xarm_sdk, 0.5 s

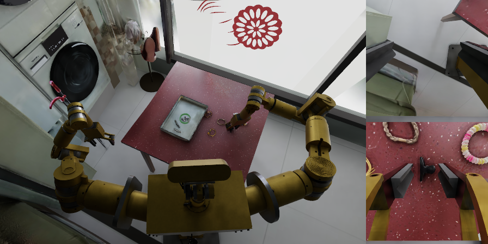R 450 -286 31, 20 5 -98, 18 -98 -1, 41. L 346 485 91, -2 -1 -100, 1 -100 1, 91. Camera -160 41 1217, 49 -1 -87, -4 -100 -1
right.set_servo_cartesian([449.8, -285.8, 30.6, -179.5, -12.0, 10.2])
right.set_gripper_position(383)
left.set_servo_cartesian([346.0, 485.3, 90.5, 179.6, 1.2, 0.8])
left.set_gripper_position(850)

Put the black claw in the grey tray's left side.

right.set_servo_cartesian([449.2, -286.3, 18.1, -179.5, -11.9, 10.1])
right.set_gripper_position(335)
left.set_servo_cartesian([346.1, 485.3, 90.6, 179.6, 1.1, 0.8])
